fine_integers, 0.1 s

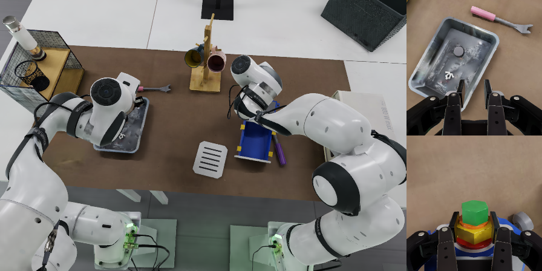R 581 -228 135, 25 -41 -88, -25 -90 35, 43. L 414 319 252, 40 18 -90, 43 -90 0, 30. Camera -40 12 1045, 41 1 -91, 6 -100 1
58142,-22849,13460,27005,-2783,4225,4321,41430,31861,25187,-28991,-6523,-6724,2984

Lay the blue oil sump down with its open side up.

60336,-22990,10030,27196,-2584,1934,361,41444,31855,25194,-28989,-6529,-6721,3021
